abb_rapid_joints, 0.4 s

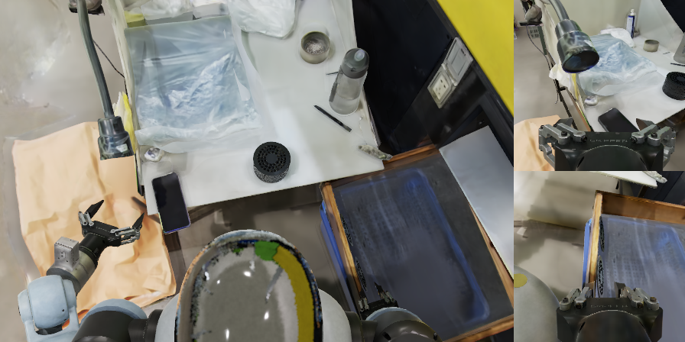R joints -132 77 43 125 -4 -11 -8, 138 -295 -28, 62 3 -78, 29 -94 20, 34. L joints 108 -78 -72 -136 -15 33 42, 303 319 164, 78 -24 -57, -29 -96 -1, 104. Camera 19 -11 1215, 34 1 -94, 1 -100 -1
T_ROB_R: MoveAbsJ [-131.7,77.5,42.5,125.0,-4.2,-11.3,-8.1], vmax, fine, tool0;
T_ROB_R: g_MoveTo 33.7;
T_ROB_L: MoveAbsJ [107.6,-78.3,-71.7,-136.3,-15.1,33.4,42.0], vmax, fine, tool0;
T_ROB_L: g_MoveTo 103.6;

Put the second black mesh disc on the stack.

T_ROB_R: MoveAbsJ [-125.0,75.8,33.7,122.5,-7.9,-15.5,2.4], vmax, fine, tool0;
T_ROB_R: g_MoveTo 26.4;
